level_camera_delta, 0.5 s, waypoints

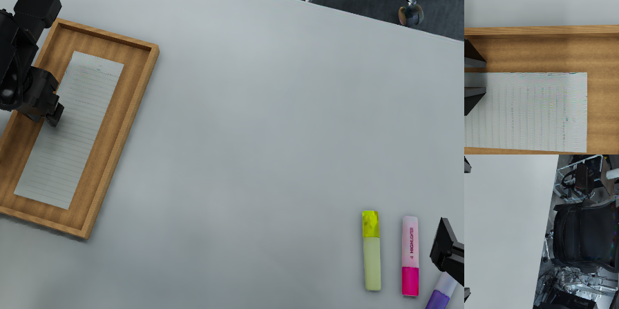R 289 622 123, 1 59 81, 100 2 -2, 107. L -291 804 325, 1 100 0, 96 -1 -28, 22. Camera 834, 0 95 31, 100 0 0

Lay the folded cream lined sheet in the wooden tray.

L500436499500500500513
